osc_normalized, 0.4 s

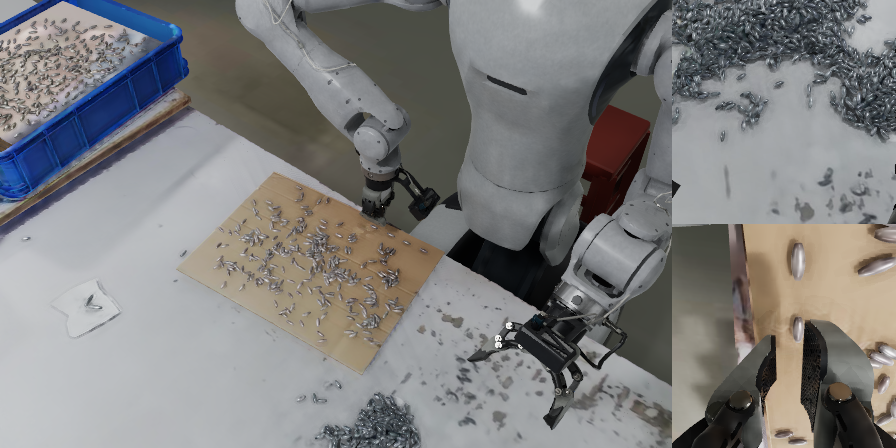R 136 -198 27, -2 3 -100, 99 10 -1, 13. L 458 244 246, 79 -11 -60, -15 -99 -1, 121. Camera 937 313 1069, -52 -41 -75, -63 78 1

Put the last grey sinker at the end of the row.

[0.038, 0.240, 0.321, 0.280, 0.006, -0.110, -0.12, 0.000, 0.000, 0.000, 0.000, 0.000, 0.000, -1.00]
